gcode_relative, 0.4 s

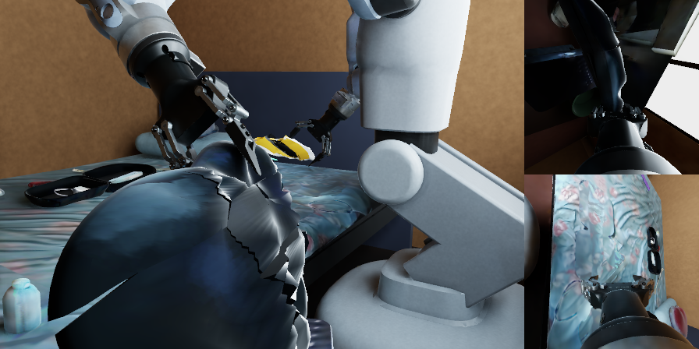R 375 -167 172, 63 21 -75, 77 0 64, 101. L -51 773 324, -73 25 -63, -68 -28 68, 50. Camera -311 1142 433, 52 -83 -21, -85 -53 0

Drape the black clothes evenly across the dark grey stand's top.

T1 G91 G1 X0.0 Y0.0 Z0.0 A0.0 B0.0 C0.0 S102.0
T2 G91 G1 X15.3 Y7.4 Z-53.5 A-0.9 B2.8 C0.0 S10.5
